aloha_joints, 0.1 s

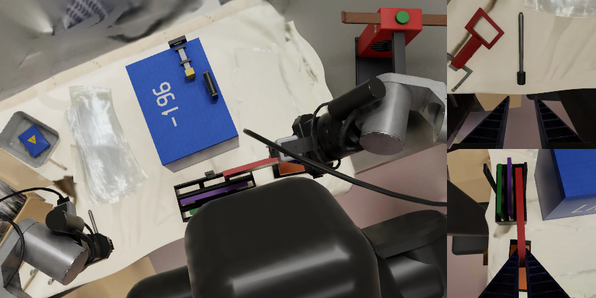R joints -22 -84 35 -137 -85 54 -127, 226 -158 151, 1 53 -85, 100 -3 0, 11. L joints 7 66 -19 -135 52 87 40, 149 301 49, -5 -1 -100, 7 -100 0, 39. Camera 125 9 1110, 16 -5 -99, -30 -95 0
[0.115, 1.143, -0.340, -2.349, 0.903, 1.517, 0.701, 0.38, -0.384, -1.464, 0.605, -2.389, -1.476, 0.944, -2.219, 0.11]

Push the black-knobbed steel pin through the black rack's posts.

[0.117, 1.145, -0.339, -2.350, 0.896, 1.516, 0.700, 0.37, -0.384, -1.464, 0.605, -2.389, -1.476, 0.944, -2.219, 0.00]
